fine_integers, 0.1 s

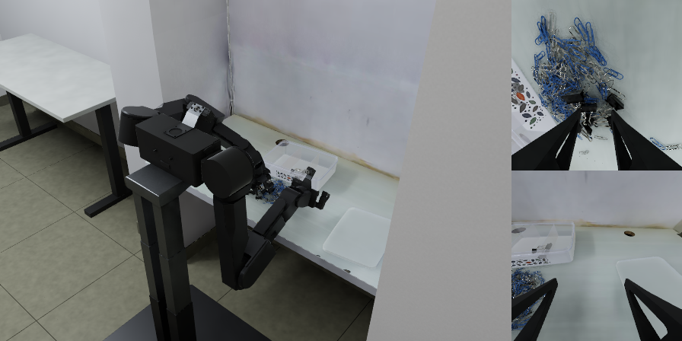R 443 -231 120, 93 0 -36, 0 -100 1, 99. L 413 16 27, 25 -8 -96, -94 24 -26, 46. Camera -818 -1002 1214, 63 53 -56, 65 -76 0
44346,-23147,11978,25857,57,17746,9937,41322,1551,2678,-18220,23454,-3230,4571

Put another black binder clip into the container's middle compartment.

44346,-23146,11978,25858,57,17746,9930,43272,419,3945,-19751,22785,-2522,4728
